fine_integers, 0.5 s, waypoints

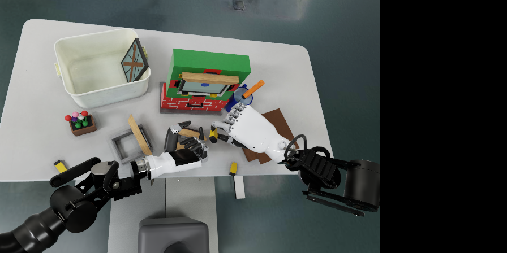R 359 3 231, -7 71 -70, 35 68 65, 17, tips -63 125 174, -72 165 191, -67 123 143, -86 121 132, -107 126 124. L 387 45 186, 95 -32 5, -28 -88 -39, 31, tips 31 112 191, 33 179 200, 40 128 150, 61 130 141, 82 136 135. Camera 195 170 748, 31 -19 -93, 0 -98 20
35897,284,23061,-4439,-26924,-11002,1677,-6298,12497,17383,-7229,16486,19149,-6651,12289,14313,-8639,12119,13244,-10722,12577,12387,38706,4518,18556,-19974,7497,-22325,3113,3088,11230,19073,3304,17924,20014,3978,12835,14981,6053,13015,14079,8150,13555,13464

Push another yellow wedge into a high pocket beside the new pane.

35398,955,24330,-4520,-26477,-11645,0,-6301,12492,17385,-7229,16485,19149,-6651,12289,14313,-8639,12119,13244,-10722,12577,12387,34967,3985,21423,-16631,10797,-23994,3700,3092,11315,19067,3306,17901,20014,3978,12835,14981,6053,13015,14079,8150,13555,13464
